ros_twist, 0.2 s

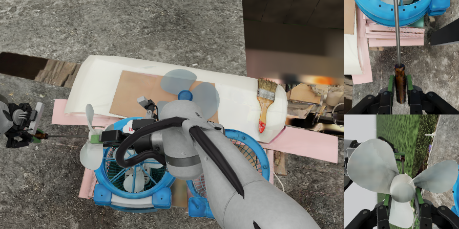R 370 228 343, -3 96 -29, 14 -29 -95, 39. L 383 431 284, 0 -30 -95, -100 0 0, 19. Camera 78 -7 1261, 39 5 -92, 12 -99 0

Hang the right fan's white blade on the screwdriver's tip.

right_twist: {linear: {x: 0.001, y: 0.002, z: -0.002}, angular: {x: 0.00, y: 0.00, z: 0.00}}
right_gripper: {position: 0.000}
left_twist: {linear: {x: 0.000, y: 0.000, z: 0.000}, angular: {x: 0.00, y: 0.00, z: 0.00}}
left_gripper: {position: 0.000}
